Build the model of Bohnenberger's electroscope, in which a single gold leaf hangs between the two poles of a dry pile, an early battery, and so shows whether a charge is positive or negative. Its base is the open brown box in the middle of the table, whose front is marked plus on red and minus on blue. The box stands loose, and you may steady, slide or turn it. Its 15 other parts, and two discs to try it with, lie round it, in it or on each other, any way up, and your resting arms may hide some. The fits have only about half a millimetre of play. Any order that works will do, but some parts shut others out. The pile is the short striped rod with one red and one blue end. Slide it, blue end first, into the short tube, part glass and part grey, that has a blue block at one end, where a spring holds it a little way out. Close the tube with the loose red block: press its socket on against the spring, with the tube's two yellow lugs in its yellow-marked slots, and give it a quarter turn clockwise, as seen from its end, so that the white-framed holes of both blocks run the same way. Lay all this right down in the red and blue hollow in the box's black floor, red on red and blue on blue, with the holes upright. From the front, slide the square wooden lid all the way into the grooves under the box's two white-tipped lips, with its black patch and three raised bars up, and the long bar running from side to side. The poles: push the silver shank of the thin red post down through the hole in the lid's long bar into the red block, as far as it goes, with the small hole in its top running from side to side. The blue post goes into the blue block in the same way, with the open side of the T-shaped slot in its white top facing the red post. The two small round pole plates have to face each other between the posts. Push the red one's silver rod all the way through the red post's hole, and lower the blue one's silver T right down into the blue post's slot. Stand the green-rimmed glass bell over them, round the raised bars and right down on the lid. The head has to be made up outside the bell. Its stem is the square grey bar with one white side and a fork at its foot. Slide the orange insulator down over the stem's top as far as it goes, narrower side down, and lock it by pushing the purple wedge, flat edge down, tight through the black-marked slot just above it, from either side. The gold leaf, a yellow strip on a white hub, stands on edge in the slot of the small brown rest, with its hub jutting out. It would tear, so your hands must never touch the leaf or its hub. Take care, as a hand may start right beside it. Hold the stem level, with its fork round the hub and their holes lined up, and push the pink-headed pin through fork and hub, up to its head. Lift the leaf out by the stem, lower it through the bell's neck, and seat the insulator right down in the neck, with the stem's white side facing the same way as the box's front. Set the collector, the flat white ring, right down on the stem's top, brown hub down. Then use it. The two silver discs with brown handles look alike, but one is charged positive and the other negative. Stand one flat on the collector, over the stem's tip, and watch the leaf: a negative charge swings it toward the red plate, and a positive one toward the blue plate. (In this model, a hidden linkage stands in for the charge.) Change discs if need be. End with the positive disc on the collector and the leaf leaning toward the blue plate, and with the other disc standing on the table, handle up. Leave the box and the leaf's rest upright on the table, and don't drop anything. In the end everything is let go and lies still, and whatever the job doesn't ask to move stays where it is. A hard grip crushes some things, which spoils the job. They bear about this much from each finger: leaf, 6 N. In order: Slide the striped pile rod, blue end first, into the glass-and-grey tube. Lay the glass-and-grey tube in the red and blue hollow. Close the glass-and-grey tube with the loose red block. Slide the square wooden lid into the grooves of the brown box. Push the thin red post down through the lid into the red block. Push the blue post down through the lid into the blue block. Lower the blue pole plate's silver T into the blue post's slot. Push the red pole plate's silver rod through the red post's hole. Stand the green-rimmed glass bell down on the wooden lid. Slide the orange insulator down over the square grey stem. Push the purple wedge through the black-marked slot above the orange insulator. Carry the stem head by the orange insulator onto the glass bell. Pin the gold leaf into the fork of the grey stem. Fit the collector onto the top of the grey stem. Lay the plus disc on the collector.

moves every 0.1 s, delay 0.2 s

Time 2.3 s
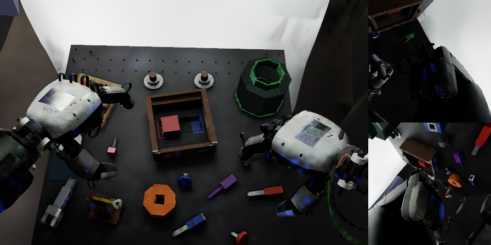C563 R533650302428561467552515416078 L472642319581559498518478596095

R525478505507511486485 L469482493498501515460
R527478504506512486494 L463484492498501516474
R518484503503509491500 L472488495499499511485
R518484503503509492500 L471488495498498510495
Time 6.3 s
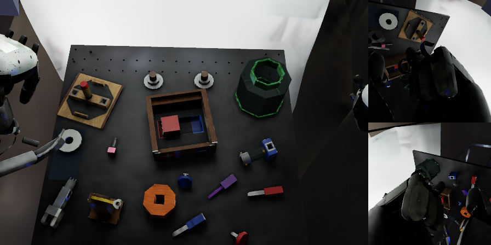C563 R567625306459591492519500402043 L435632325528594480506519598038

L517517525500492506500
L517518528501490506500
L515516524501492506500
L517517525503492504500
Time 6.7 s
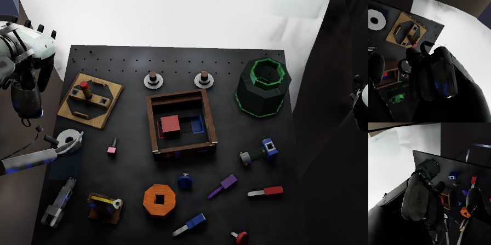C563 R567625306459591492519500402043 L439638334525596484488519597038

L518519528505490504500
L514517522504492504500
L515517520504494503500
L514516521505493502500
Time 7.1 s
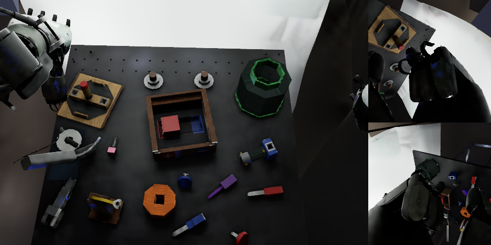C563 R567625306459591492519500402043 L443644344522597493473513596038

L512515520505493503500
L510511513503496502500
L509512508503498501500
L507512507503498501500
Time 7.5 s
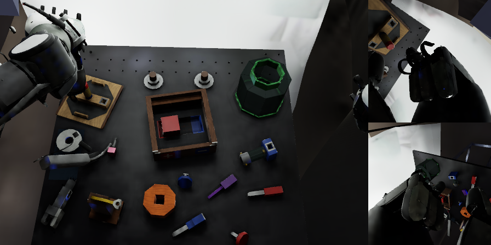C563 R567625306459591492519500402043 L447648352520598502464505593038

L504512505
L505510504501499501500
L504508505502499500500
L504506503
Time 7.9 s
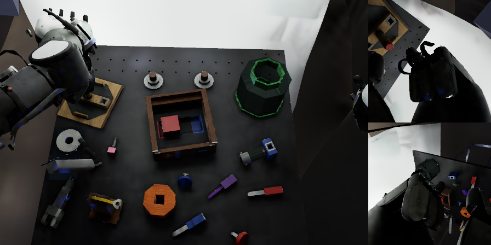C563 R567625306459591492519500402043 L449652354519598506461502592038

L502507501
L502508501
L502508500
L502505500
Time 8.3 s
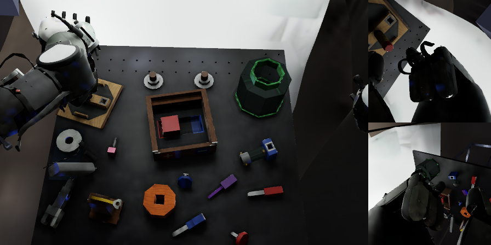C563 R567625306459591492519500402043 L449655355519598508460500592038

L502503500
L502501500
hold
hold
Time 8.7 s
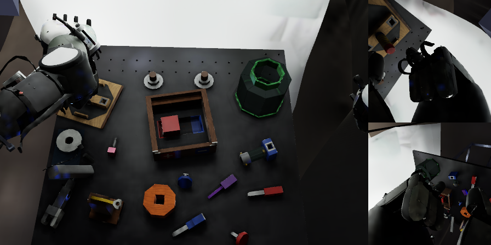C563 R567625306459591492519500402042 L450656355519598508460500592038

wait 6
L500503501500498501500
L499506501499497502500
L500509500499497502500
L501508500499498502500
L501508500
L500506500
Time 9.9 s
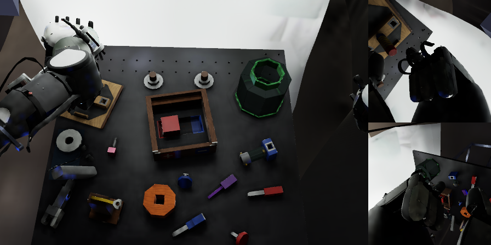C563 R567625306459591492519500402042 L450658355517598508458500591038

L500506500
L499506500
L499504500
hold
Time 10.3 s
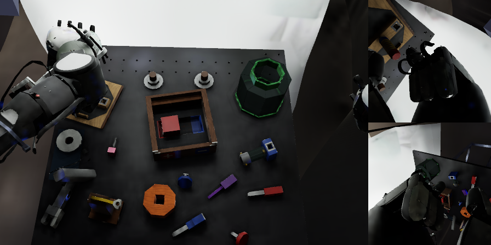C563 R567625306459591492519500402042 L450660355516598508457500590038

hold
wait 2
L500501500500499500488
L500502500500500500488
L500503500500500500487
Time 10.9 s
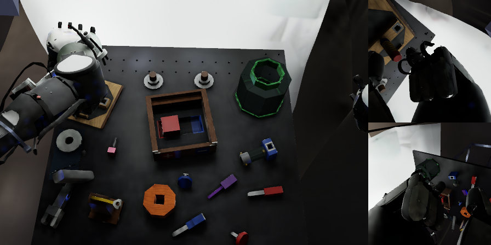C563 R567625306459591492519500402042 L450661355516598508457500590036

L499503500500500500493
L500501500500500500492
L500500500500500500494
hold
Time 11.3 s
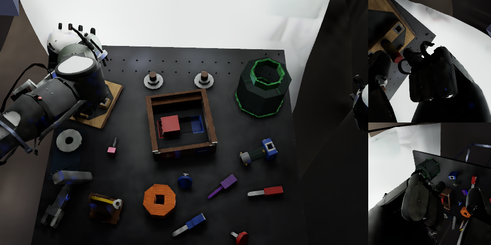C563 R567625306459591492519500402042 L450662355516598508457500590021

hold
hold
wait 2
L500500500500500500484
L500500500500500500484
